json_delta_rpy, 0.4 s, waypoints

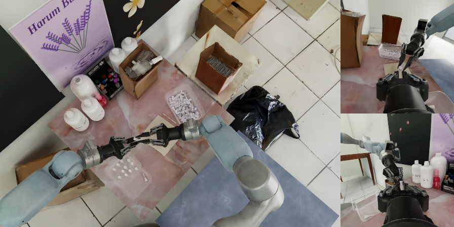R 470 -287 130, 32 93 -19, 94 -34 -9, 18. L 471 -289 103, 2 -86 -51, -98 -12 16, 12. Camera 213 -298 1233, 26 -13 -96, -44 -90 0

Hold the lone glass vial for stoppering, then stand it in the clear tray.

{"right": {"position": {"x": -15.0, "y": -44.5, "z": 22.1}, "rotation": {"roll": -0.1, "pitch": 0.0, "yaw": -0.2}}, "left": {"position": {"x": -3.1, "y": -0.3, "z": 0.3}, "rotation": {"roll": -0.1, "pitch": 0.0, "yaw": -0.1}, "grip": 0.00}}
